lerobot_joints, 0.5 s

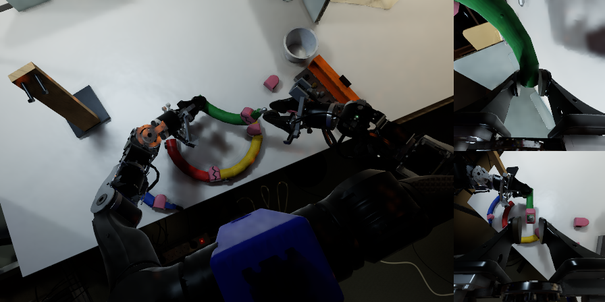R joints -18 56 -11 108 61 18 -17, 244 -171 195, 57 64 -52, 55 -76 -34, 30. L joints -41 -12 75 36 69 25 -28, 369 -28 80, 31 -85 -43, 14 49 -86, 30. Camera 93 12 919, 14 -6 -99, -41 -91 0
{"right_j1.pos": -18.3, "right_j2.pos": 56.1, "right_j3.pos": -11.2, "right_j4.pos": 108.3, "right_j5.pos": 60.7, "right_j6.pos": 17.7, "right_j7.pos": -17.2, "right_grip.pos": 36, "left_j1.pos": -40.5, "left_j2.pos": -11.8, "left_j3.pos": 74.7, "left_j4.pos": 36.4, "left_j5.pos": 68.6, "left_j6.pos": 25.2, "left_j7.pos": -27.7, "left_grip.pos": 36}

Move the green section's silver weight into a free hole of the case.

{"right_j1.pos": -14.3, "right_j2.pos": 51.8, "right_j3.pos": -14.7, "right_j4.pos": 105.7, "right_j5.pos": 58.0, "right_j6.pos": 17.2, "right_j7.pos": -18.2, "right_grip.pos": 35, "left_j1.pos": -40.5, "left_j2.pos": -11.8, "left_j3.pos": 74.7, "left_j4.pos": 36.4, "left_j5.pos": 68.6, "left_j6.pos": 25.2, "left_j7.pos": -27.7, "left_grip.pos": 0}
